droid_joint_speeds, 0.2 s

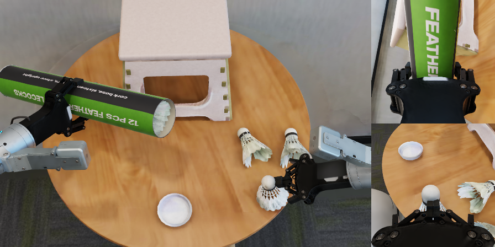R joints 54 46 -71 -62 37 -4 59, 479 -166 79, 12 78 -61, 99 -14 0, 0. L joints -43 52 62 -76 10 -11 -7, 610 214 152, 78 -52 -36, -47 -10 -87, 67. Camera 157 4 859, 50 1 -87, 1 -100 -1

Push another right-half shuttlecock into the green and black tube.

[0.02, -0.07, -0.01, -0.08, -0.01, 0.12, -0.09, 1.00, 0.00, 0.00, 0.00, 0.00, 0.00, 0.00, 0.00, 0.64]
